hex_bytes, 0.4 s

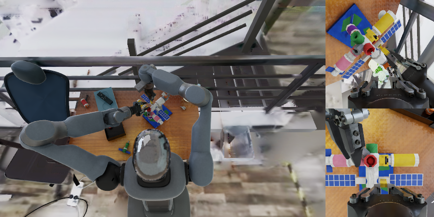R -83 1151 694, 3 100 0, -69 3 72, 15. L -99 1077 613, 58 57 59, -22 -59 78, 26. Camera 1370, 0 88 48, 100 0 0

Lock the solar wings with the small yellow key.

7ED81980F7F480C7FAFFF800800800800800800BCE
